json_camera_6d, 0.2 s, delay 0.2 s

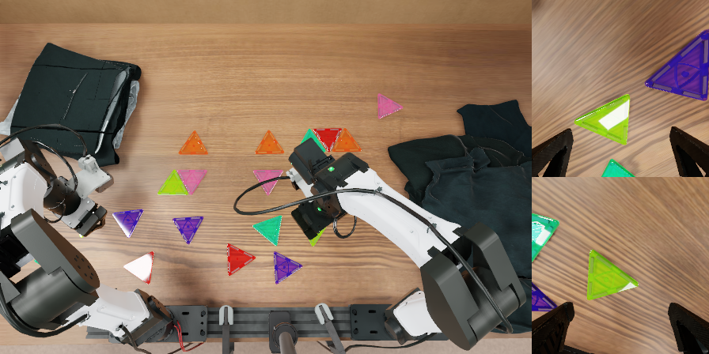R 123 86 854, 1 34 94, 82 -54 18, 85. L -398 80 870, 2 34 94, 82 54 -21, 85. Camera 899, 0 -32 -95
{"right": {"position": [0.123, 0.086, 0.854], "rotation": [-0.567, -0.771, 0.291, 0.824, -0.536, 0.184], "gripper": 0.085}, "left": {"position": [-0.398, 0.080, 0.870], "rotation": [0.579, -0.770, 0.268, 0.815, 0.538, -0.214], "gripper": 0.085}}

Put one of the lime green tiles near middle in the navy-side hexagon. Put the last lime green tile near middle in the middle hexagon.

{"right": {"position": [0.121, 0.094, 0.861], "rotation": [-0.474, -0.830, 0.296, 0.881, -0.450, 0.149], "gripper": 0.085}, "left": {"position": [-0.419, 0.078, 0.869], "rotation": [0.599, -0.756, 0.265, 0.801, 0.565, -0.201], "gripper": 0.085}}
